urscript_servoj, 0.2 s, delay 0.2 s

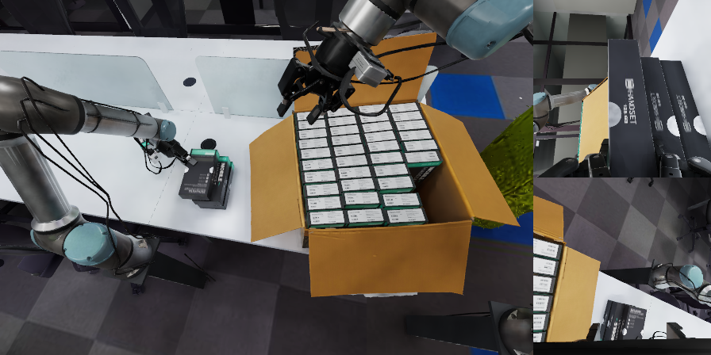R joints 136 -65 44 -80 -57 25, 285 65 505, -28 50 -82, -32 75 57, 71. L joints 84 -61 117 -78 -159 68, 363 465 103, -42 -90 -14, 6 13 -99, 45. Camera -62 20 879, 46 18 -87, 19 -98 -10
servoj([2.3657, -1.1282, 0.7621, -1.3975, -0.9910, 0.4305]) # right
rq_move(50) # right
servoj([1.4646, -1.0722, 2.0406, -1.3686, -2.7810, 1.1947]) # left
rq_move(125) # left

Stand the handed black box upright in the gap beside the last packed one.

rq_move(47) # right
servoj([1.4653, -1.1632, 2.0154, -1.2503, -2.7799, 1.1967]) # left
rq_move(251) # left
